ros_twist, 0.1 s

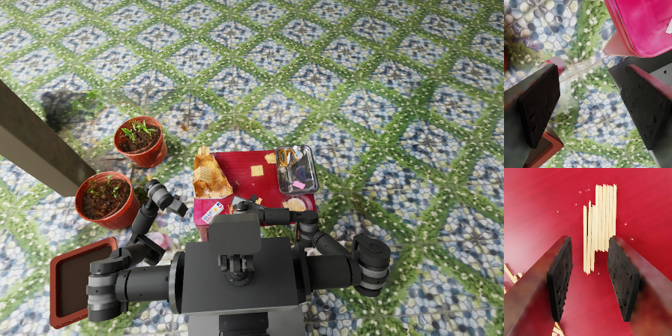R 390 -66 27, 37 -19 -91, -45 -89 0, 24. L 357 300 102, 7 -4 -100, -50 -86 0, 44. Camera -115 -25 1266, 51 -3 -86, -6 -100 0

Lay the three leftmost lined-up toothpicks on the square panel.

right_twist: {linear: {x: -0.014, y: 0.006, z: -0.009}, angular: {x: 0.00, y: 0.00, z: 0.00}}
right_gripper: {position: 0.024}
left_twist: {linear: {x: 0.000, y: 0.000, z: 0.000}, angular: {x: 0.00, y: 0.00, z: 0.00}}
left_gripper: {position: 0.044}
